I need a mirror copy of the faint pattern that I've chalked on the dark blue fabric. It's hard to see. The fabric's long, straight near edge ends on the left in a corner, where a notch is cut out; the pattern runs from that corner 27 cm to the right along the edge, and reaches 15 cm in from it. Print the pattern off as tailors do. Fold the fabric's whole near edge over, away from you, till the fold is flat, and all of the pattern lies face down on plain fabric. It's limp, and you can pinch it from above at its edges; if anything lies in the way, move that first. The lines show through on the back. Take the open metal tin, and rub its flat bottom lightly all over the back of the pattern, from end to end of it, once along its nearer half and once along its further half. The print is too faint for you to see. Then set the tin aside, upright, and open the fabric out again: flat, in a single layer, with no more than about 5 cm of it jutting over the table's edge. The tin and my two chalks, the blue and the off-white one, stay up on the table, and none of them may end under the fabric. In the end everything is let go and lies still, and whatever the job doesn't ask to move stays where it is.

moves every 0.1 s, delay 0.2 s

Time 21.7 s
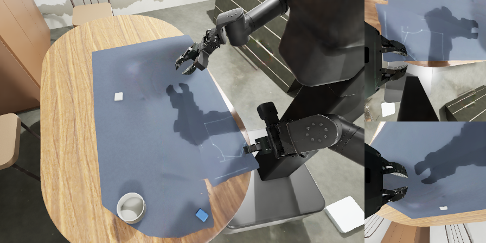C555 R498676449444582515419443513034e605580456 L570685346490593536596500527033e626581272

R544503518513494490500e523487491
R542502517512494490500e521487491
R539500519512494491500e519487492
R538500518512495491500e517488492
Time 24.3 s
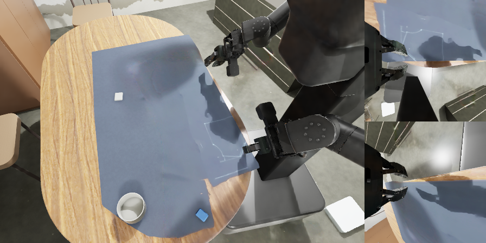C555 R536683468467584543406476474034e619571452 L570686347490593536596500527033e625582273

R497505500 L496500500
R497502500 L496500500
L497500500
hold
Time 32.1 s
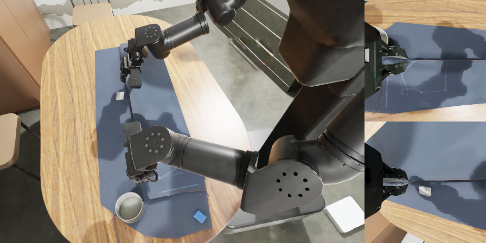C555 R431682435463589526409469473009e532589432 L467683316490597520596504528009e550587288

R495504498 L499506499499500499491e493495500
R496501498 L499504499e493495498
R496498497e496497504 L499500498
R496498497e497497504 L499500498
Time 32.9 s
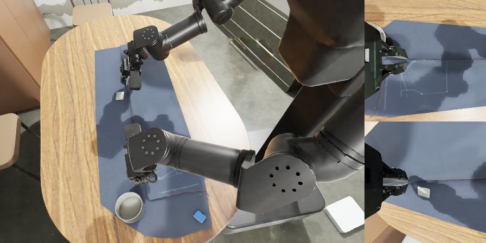C555 R431685435464590526408470475009e530588431 L467685316491598519596503528009e548586288

R498498499
hold
hold
hold
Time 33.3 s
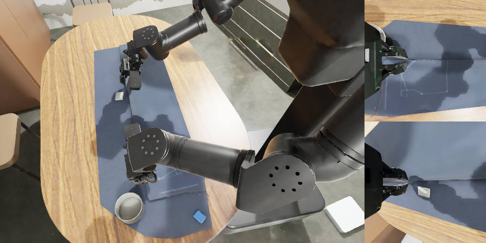C555 R430685435463589525408469474009e530588431 L467685316491598519596503528009e548586288

L500500500500500500515
L500500500500500500515
L500500500500500500513
L500499500500500500506
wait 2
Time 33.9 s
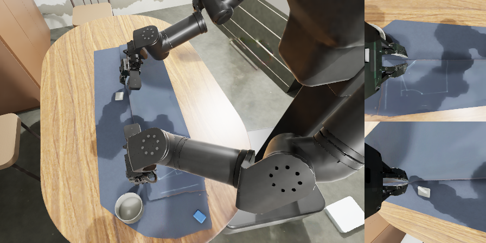C555 R430684435463589525409469474009e530588431 L467685316491598519596503528022e548586288

hold
hold
L500488494502493501509
L499475488504485503509
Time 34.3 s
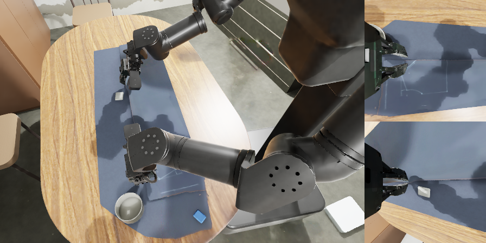C555 R430684435463589525409469474009e530588431 L467685316491598519596503528023e549586288

L500473485505483503515
L501477486506483503511
L500484483506483503519
L500491479505482503515
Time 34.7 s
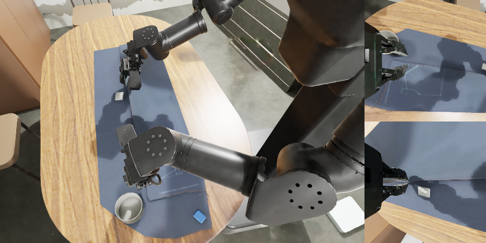C555 R430684435463589525409469474009e530588431 L465677311484597521590505544033e553587283

L500500476505482502524
L499506475506482502518
L499510475505483502526
L501512479504486501518
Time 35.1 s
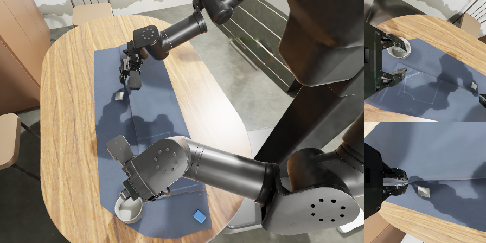C555 R430684435463589525409469474009e530588431 L463672301473594523573505568058e560589281

L502511483504489501512
L502507491503494500505
L502506493502495500515
L500505493502494501514
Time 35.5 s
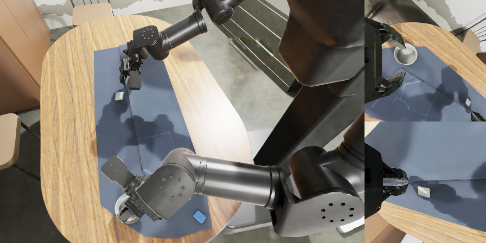C555 R430684435463589525409469474009e530588431 L462675293466592522560503580080e562591282

L501506492502494501511
L503506494502495500505e502500497
L503506495502496500500e501499496
L502505491500496500500
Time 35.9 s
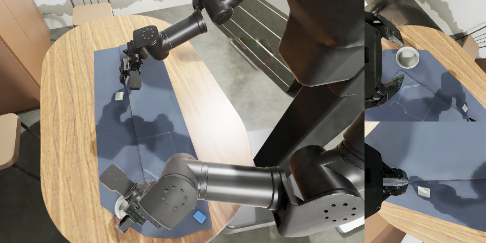C555 R430684435463589525409469474009e530588431 L462675290463591521554502584093e563592283

L500504492501496500500
L502504495502497500500
L502503498
L502503500
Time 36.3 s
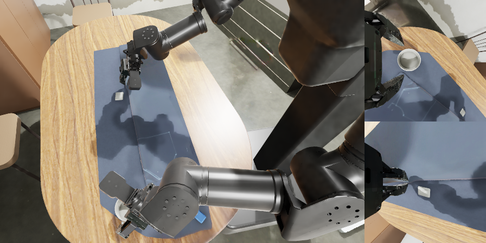C555 R430684435463589525409469474009e530588431 L461677287461590521549501587095e563591282

L502503501
L502503501
L502502501
L502502501
L502502501
L501501501
hold
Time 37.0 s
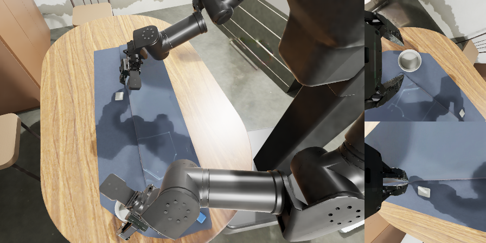C555 R430684435463589525409469474009e530588431 L462677286461590521548500587095e564591282

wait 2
L497508502
L495514503499499499500
L494514504
L492507503
L492503502
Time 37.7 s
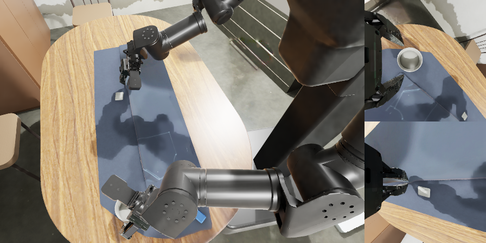C555 R430684435463589525409469474009e530588431 L462682287462590521548500588095e562592284

L491501502
L490499503
L491499502e491494496
L491500502e491494496
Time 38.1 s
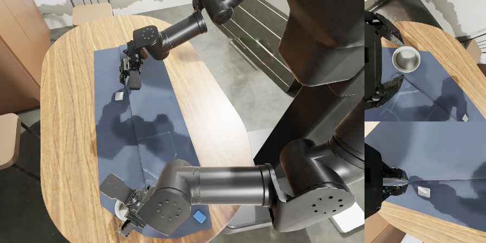C555 R430684435463589525409469474009e530588431 L459684289462590521547500588095e559591286

L492500499
L494499500
L495497501500500501460
L496497500500500501460
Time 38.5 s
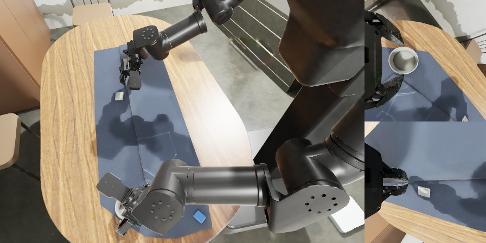C555 R430684435463589525409469474009e530588431 L457685290462590520547500588095e556589285

L497498499500500500460
L498499499500500500460
L498498500500500500460
L498498500500500500460
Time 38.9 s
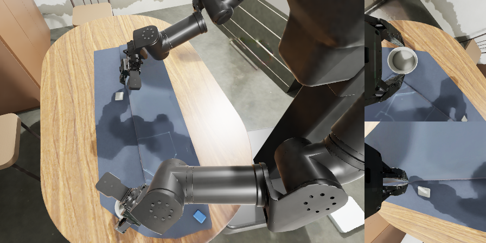C555 R430684435463589525409469474009e530588431 L457685290462590520547500588087e555589286

L498498500
hold
hold
hold
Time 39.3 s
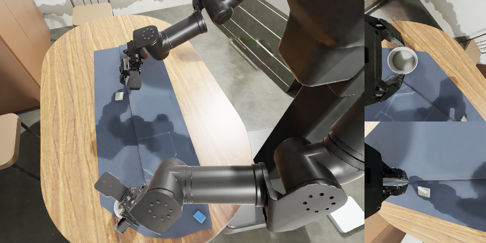C555 R430684435463589525409469474009e530588431 L456684290462590520547500588087e555589286

L502489508
L504478516
L507483526
L511495531
L513503535
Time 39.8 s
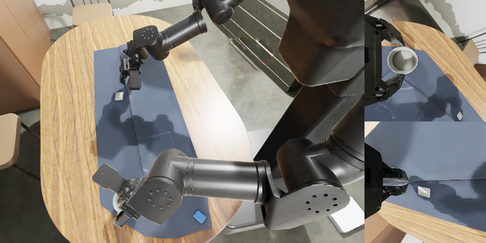C555 R430684435463589525409469474009e530588431 L456678294462590520547500588087e557590286

L512503537
L512503535e508506508
L512502536e507505507
L512502533
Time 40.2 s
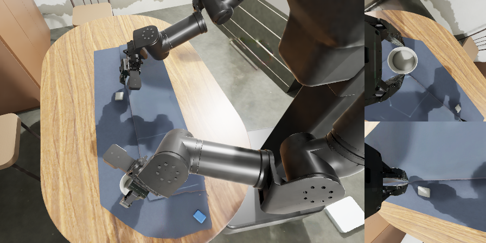C555 R430684435463589525409469474009e530588431 L460678308462590520547500588087e561593291

L512502535
L512502536
L511502535
L512502536e505503510
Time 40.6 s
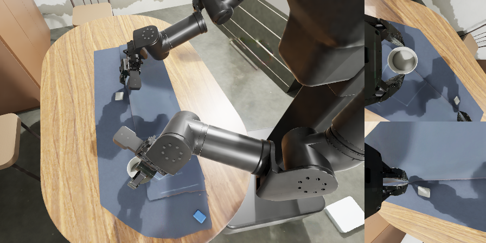C555 R430684435463589525409469474009e530588431 L464678321462590520547500588087e563595296

L512502536e504503509
L511502533
L511501535
L513502536
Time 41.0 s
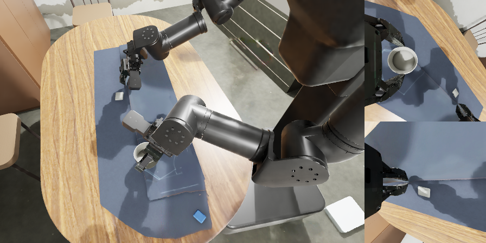C555 R430684435463589525409469474009e530588431 L467678335462590520547500588087e564596302

L512502535
L512502535e502501511
L513503535e498499503
L507502517
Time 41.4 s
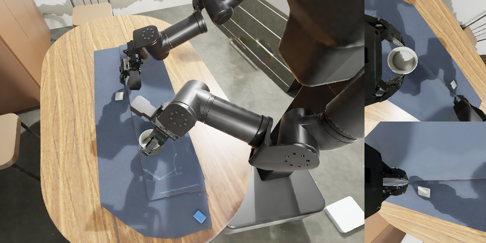C555 R430684435463589525409469474009e530588431 L471678350462590521547500588087e565597309

L503500514
L504501517
L505501521
L501501511
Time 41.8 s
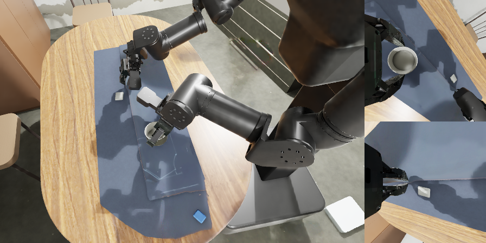C555 R430684435463589525409469474009e530588431 L474678359462590520547500588087e564597310

L500503507
L501506507500501501490
L502506507
L502505505
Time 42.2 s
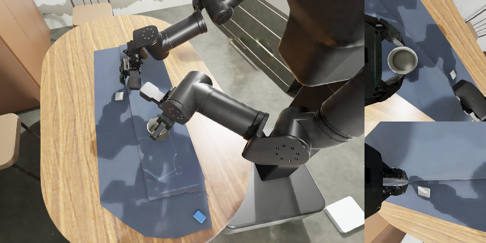C555 R430684435463589525409469474009e530588431 L475679365462590521548500588087e562596311

L501504505e494498494
L501504505e493497494
L499505501
L500505503
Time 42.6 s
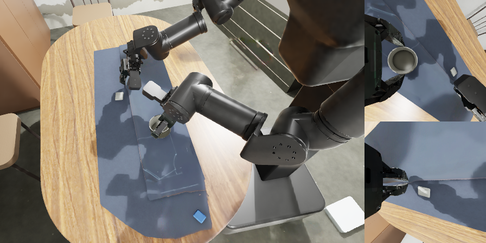C555 R430684435463589525409469474009e530588431 L477681368462590522548499588087e561596310

L501502503
Le496498494
Le496498493
L497500496
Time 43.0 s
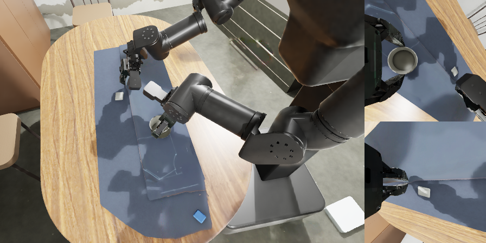C555 R430684435463589525409469474009e530588431 L477683369462590522548499588087e560595310

L498500498
hold
hold
hold
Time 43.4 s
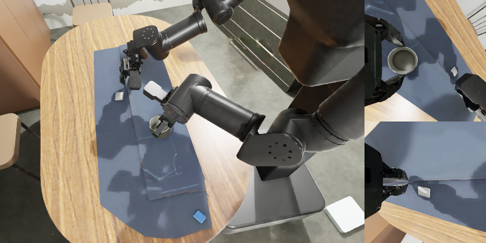C555 R430684435463589525409469474009e530588431 L477683369462590521548500588087e559595309

L501501498
L500502496
L502503491
L505503487
